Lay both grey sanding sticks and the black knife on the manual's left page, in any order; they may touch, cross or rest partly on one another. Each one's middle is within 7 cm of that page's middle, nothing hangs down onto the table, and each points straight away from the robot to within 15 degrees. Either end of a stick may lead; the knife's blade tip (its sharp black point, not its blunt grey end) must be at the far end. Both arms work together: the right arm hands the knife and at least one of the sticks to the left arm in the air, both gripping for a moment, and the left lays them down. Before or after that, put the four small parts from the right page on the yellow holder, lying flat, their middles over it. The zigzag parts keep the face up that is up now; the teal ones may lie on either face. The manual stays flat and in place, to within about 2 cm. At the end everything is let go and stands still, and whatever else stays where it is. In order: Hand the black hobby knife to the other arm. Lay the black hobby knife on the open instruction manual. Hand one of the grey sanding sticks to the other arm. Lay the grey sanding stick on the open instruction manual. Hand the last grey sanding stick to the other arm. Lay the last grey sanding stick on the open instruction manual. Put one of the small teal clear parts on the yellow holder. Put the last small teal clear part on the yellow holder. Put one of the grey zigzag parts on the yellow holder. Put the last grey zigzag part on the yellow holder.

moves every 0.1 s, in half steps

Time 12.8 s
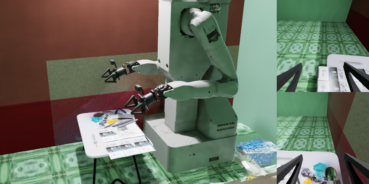C521 R439663749410532470468498595089e592659795 L485669628413536466464500593089e632658691

R502508496499502498500e501500502
R509530486496504495500e502498506 L497496502
R520564476496508488500e505496514 L498496501
R535600467495510479500e507492520 L498496501
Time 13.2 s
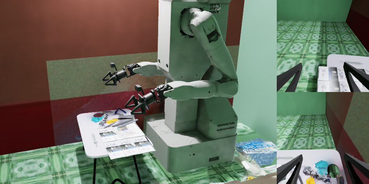C521 R441671746410536474473502596089e592658797 L485669628413536466464500593089e632658691

R554626468496514474500e512490526 L498496501
R572642473500516470500e512488531
R590652474505516466500e512486533
R603650482507516465500e512486533
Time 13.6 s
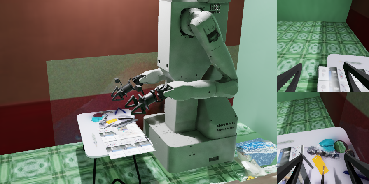C521 R456699740418555485486506599089e594656802 L485669628413536466464500593089e632658691

R609638493509514469500e512486531
R603616502512512472500e510488527
R586590507511510477500e508490521
R554552506508506487500e502494513
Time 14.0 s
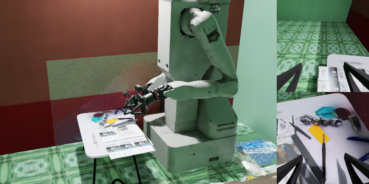C521 R475722740429570496495501600089e596654807 L485669628413536466464500593089e632658691

R521520502504502495500e502498506
hold
hold
hold
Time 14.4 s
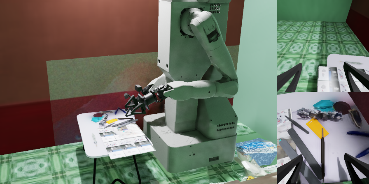C521 R477724741430571497496500600089e596654807 L485669628413536466464500593089e632658690

hold
R499500498500500500460 L495504506500510497493
R499504498500500500460 L492510513501520494493
R497512500500500500460 L486518522500536490482
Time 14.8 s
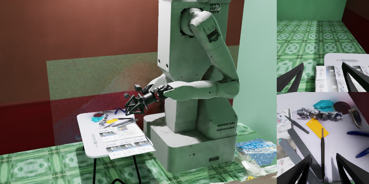C521 R477724741430571497496500600047e596654807 L484669632411538476474500597078e633658685

R496516501498498501469 L482524526501546487486
R493518497498498501485e506504481 L479526522498546487479
R496514501e509502479 L485516511497532490486
R499514498 L485518516499534491493
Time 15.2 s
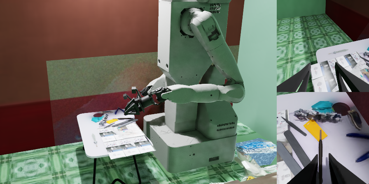C521 R475726742429570497496500600023e596655805 L481674636411545501502501600052e634657665

R501520492 L481526529499544488486
R501526494 L480530527496548488486
R498516497 L487516502494530492493
R496514495 L484518505494532492489
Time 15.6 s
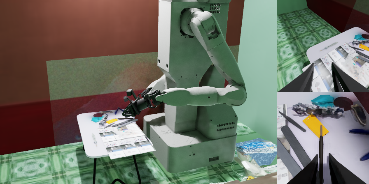C521 R476730741430571497496500600023e596655805 L478679642418551525529500596035e629655646

R496520495 L482528526495544489489
R498520497 L478538531492552486494
R498512497 L473530507487548489500
R499504496500500500478 L471528508487548492500
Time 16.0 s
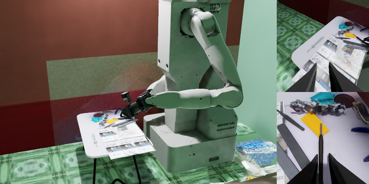C521 R475733742430571497496500600016e595655804 L476686650437559550561499579026e619652628

R499502496500500500478 L474526512488544494500
R498502497500500500491 L478518501492530496500
R499502496500500500494 L478518501490528497500
R499502496500500500494 L487516502493522497500
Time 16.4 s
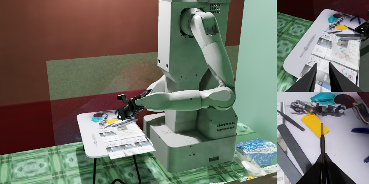C521 R475733741429571497496500600007e595656804 L473692654453564560579500562026e607649619

R499502496500500500494 L484524509492528496500
L484514502493522497500
R502486499 L479520505490526497500
R502472499 L477524512490534497500
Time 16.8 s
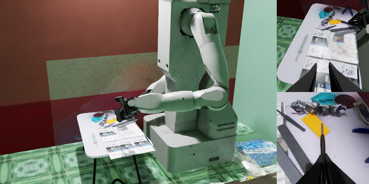C521 R475732741430571497495499600007e594656804 L472697658468568566589499545026e598648616

R488460474495488504494 L480524510492528499500
R473446446491478509494 L477508499496516501500
R453452411489464515494 L487498499498508501500
R430452390486456522494 L494502499
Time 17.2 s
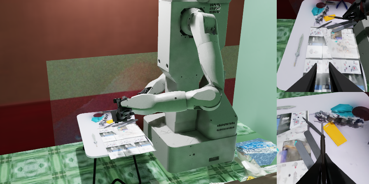C521 R471724726428566478476506597007e588657807 L469699658476571567594500534026e590648614

R422452379486448525494
R431458382489446523494
R455474434495468514494
R463472435497466512494
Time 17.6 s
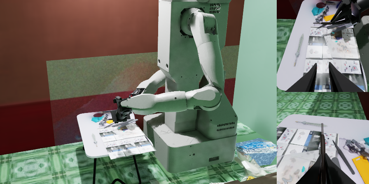C521 R461717704432555451446509584007e569662810 L469699658476571567594500534026e590648614

R486484453499474508494
R483482433498464511494
R474480454497474510494
R478478439498464511494
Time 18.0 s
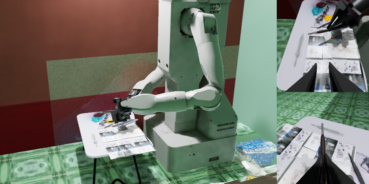C521 R461715692443551435428508569007e557663810 L469699658476571567594500534026e590648614

R482472427499456513494
R484476437500462510494
R473478466500480510494
R479488488500492507494
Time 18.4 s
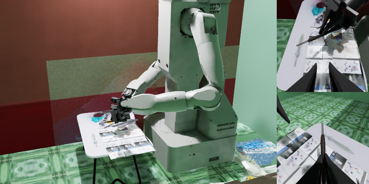C521 R458710681455547424415504553007e544663809 L469699658476571567594500534026e590648614

hold
R507506503
R502502503
hold
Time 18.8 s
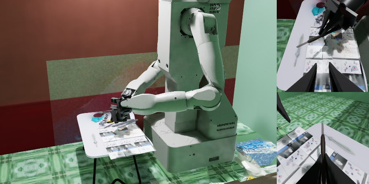C521 R458710680456547423414503551007e543663809 L469699658476571567594500534026e590648614

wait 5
R500498497500498500494e499500498
R501496487501490502494e494502492
R500492476501482504494e487504485
R498488467502474506494e478504476
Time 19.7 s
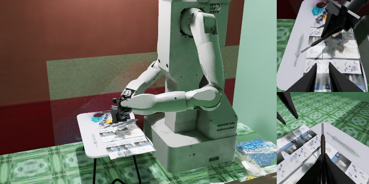C521 R461711678464547419409501541007e542663808 L469699658476571567594500534026e590648614

R494484457503468508494e469506468
R493482456506464508494e463506460
R495488459510460507494e461506457
R498492467514458505494e460504455
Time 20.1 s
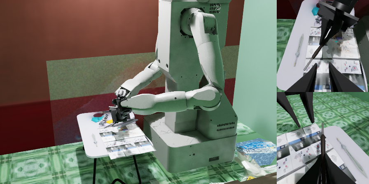C521 R463710671487551415401495513007e536664802 L469699658476571567594500534026e590648614

R500496476515458504494e459502453
R498498484517460503494e459500453
R497502492520462500494e460498455
R496500498519468499494e462498458
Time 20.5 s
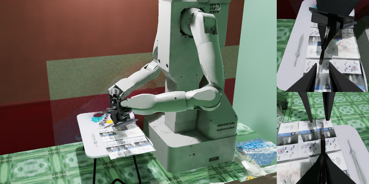C521 R465712670512563423402496481007e529664794 L469699658476571567594500534026e590648614

R493496500517472500494e466496463
R492496503516478498494e472496468
R491496504513484498494e478496474
R492494499506492498494e485498483
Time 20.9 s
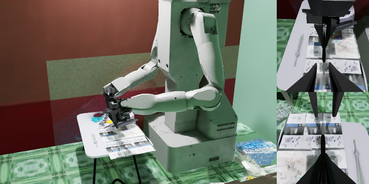C521 R464712672524571433406500466007e524663789 L469699658476571567594500534026e590648614

R495496496e494498492
R498498497
R499498496
R498496497
R499496496
hold
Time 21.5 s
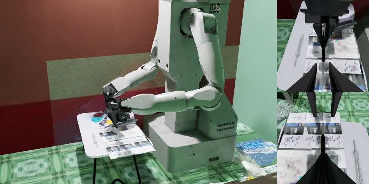C521 R464712672524571434406500466007e523663788 L469699658476571567594500534026e590648614

hold
hold
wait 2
R497500500500500500505 L500510503
L499518508
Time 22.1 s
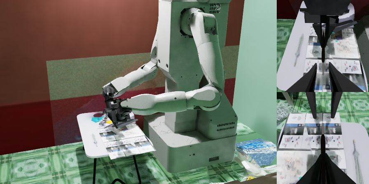C521 R464712671524571434406500466007e523663788 L469700658476571566594500534026e589648615

L496534515503500500500
L494546522507500503500
L494546522507498503500
L495542521
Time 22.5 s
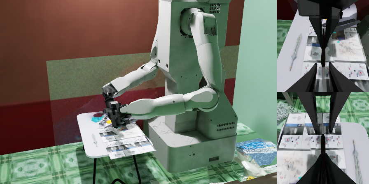C521 R464712671524571434406500466007e523663788 L468708662475568569594500534026e588651619

L498530514503500500500
L498520511
L498510504503500500495
L501504502500498500495
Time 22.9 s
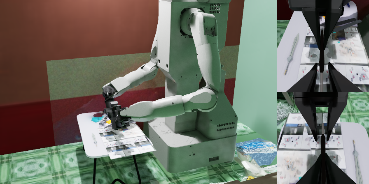C521 R464712671524571434406500466007e523663788 L468712664475567570594500533022e587652621

L500502500500498500490
L500500500500500500490
L500500500500500500492
L500500500500498500494
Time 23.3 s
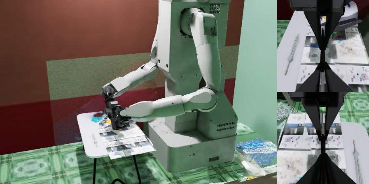C521 R464712671525571434406501466007e523663788 L467712664475567570594500534009e587652621

L502500499500500500495
L500500500500500500495
L500500500500500500495
L500500500500500500495
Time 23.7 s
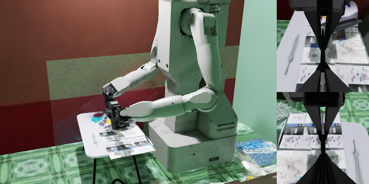C521 R464712671525571434406501466007e523663788 L467712664475567570594500534007e587652621

R500500500500500500524 L500500500500500500505
R502500499500500500524
R498486511500500500516
R494474522
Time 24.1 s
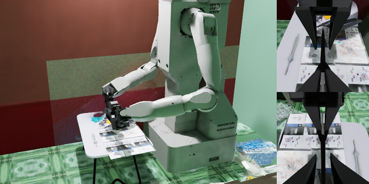C521 R464711672525570434406501466029e524663789 L467712664475567570594500534007e588652621

R496476552501518502500 L508502497500488500500
R500484579501534502500 L513504493500476500500
R526512583503538498500 L529512496502464499500
R541532569504532495500 L531516502503472498500
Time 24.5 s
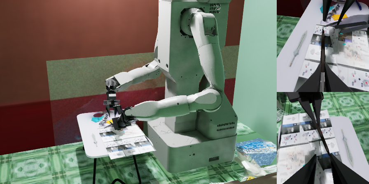C521 R460706685508571430401499487029e534664798 L468711662461567564586502551007e595653623

R542532558502532496500 L538518505502470496500
R530520548500530497500 L524512500500474497500
R525512548499532498500 L526508498503468500500
R525514544500530497500 L522510504502474499500
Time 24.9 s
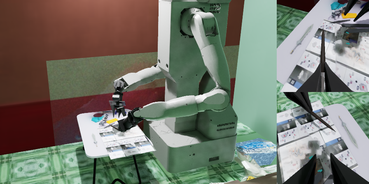C521 R464710695492571430401499511029e551665803 L472713659449567553573502568007e606655628

R528516549499532496500 L532514506503466498500
R530520545499528496500 L527514507503472498500
R539528561499540496500 L531514505504466499500
R527520544500530497500 L525514507503474498500
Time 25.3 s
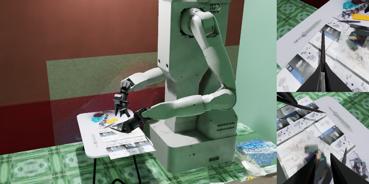C521 R466713705476571434406499533029e568663804 L476715657438567540556502583007e616656637

R533524563500542497500e615482481 L531514505504462499500
R536530580499554498500 L536520499504448499500
R542534595499566498500e661462443 L542522499504440499500
R544532564499544496500e614468457 L540526521506464495500
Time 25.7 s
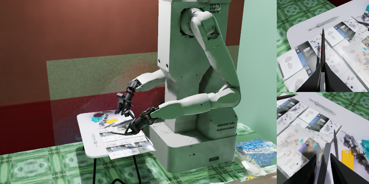C521 R469717719456571445421498561029e587660798 L482719654428567518526502597008e626659654

R542536554498536494500e591470459 L532522521506466498500
R526520526498520497500 L514508499501472502500
R512518533500524500500 L521510488501464502500
R506512523500516500500 L520514508504474499500
